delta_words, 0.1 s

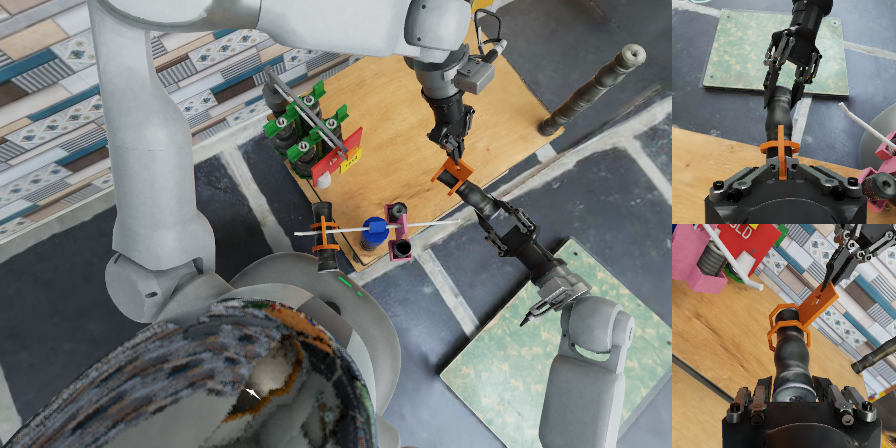R 323 769 209, -42 39 82, 51 -64 57, 45. L 242 690 280, 37 87 -33, -67 0 -74, 6. Camera 1257, 0 98 21, 100 0 0

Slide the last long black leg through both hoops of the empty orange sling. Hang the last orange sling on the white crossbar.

R left 6 away 4 tipaway 0 close 45 L tipaway 0 close 6
